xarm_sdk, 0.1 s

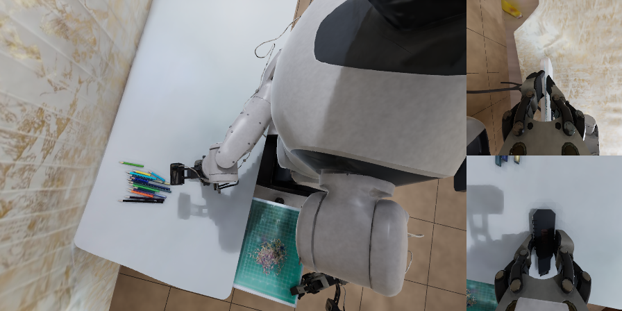R 295 163 17, 36 9 -93, 23 -97 -1, 40. L -91 499 12, 82 56 -12, 15 -1 99, 2. Camera 170 210 851, 3 -15 -99, -98 -18 0
right.set_servo_cartesian([295.0, 163.3, 16.8, -179.7, -21.6, 13.3])
right.set_gripper_position(279)
left.set_servo_cartesian([-91.1, 499.2, 12.2, 96.8, -5.3, 123.9])
left.set_gripper_position(18)

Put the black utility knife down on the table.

right.set_servo_cartesian([294.5, 175.4, 18.4, -179.4, -21.9, 14.1])
right.set_gripper_position(274)
left.set_servo_cartesian([-91.1, 499.0, 12.2, 96.8, -5.3, 123.8])
left.set_gripper_position(0)
